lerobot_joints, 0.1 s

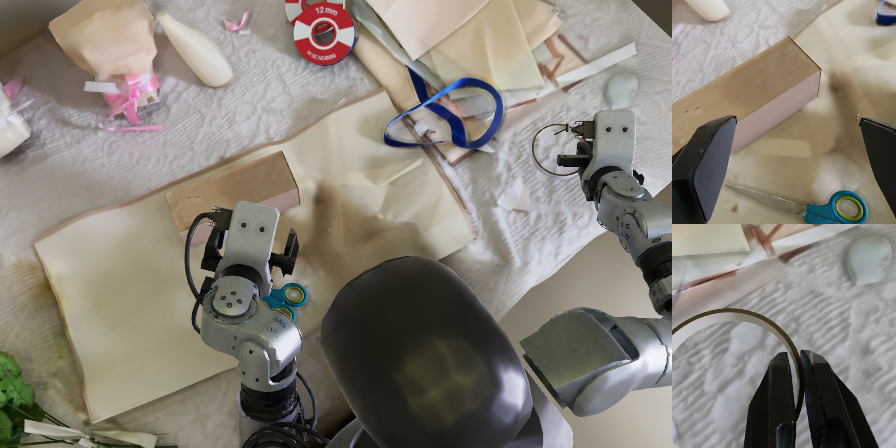R joints 7 -52 -16 6 67 24 -10, 238 -433 52, 69 -41 -60, -51 -86 -1, 6. L joints -38 5 -17 -34 49 82 -64, 320 32 132, 66 -50 -56, -66 -74 -11, 71. Camera -2 105 961, 32 -18 -93, -49 -87 0
{"right_j1.pos": 7.2, "right_j2.pos": -52.4, "right_j3.pos": -16.2, "right_j4.pos": 6.0, "right_j5.pos": 66.8, "right_j6.pos": 23.9, "right_j7.pos": -10.4, "right_grip.pos": 7, "left_j1.pos": -38.2, "left_j2.pos": 5.3, "left_j3.pos": -17.5, "left_j4.pos": -33.8, "left_j5.pos": 48.9, "left_j6.pos": 82.3, "left_j7.pos": -64.4, "left_grip.pos": 87}

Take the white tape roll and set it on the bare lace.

{"right_j1.pos": 3.6, "right_j2.pos": -53.9, "right_j3.pos": -17.0, "right_j4.pos": 16.8, "right_j5.pos": 67.2, "right_j6.pos": 24.8, "right_j7.pos": -7.4, "right_grip.pos": 0, "left_j1.pos": -38.2, "left_j2.pos": 5.3, "left_j3.pos": -17.5, "left_j4.pos": -33.8, "left_j5.pos": 48.9, "left_j6.pos": 82.3, "left_j7.pos": -64.4, "left_grip.pos": 88}
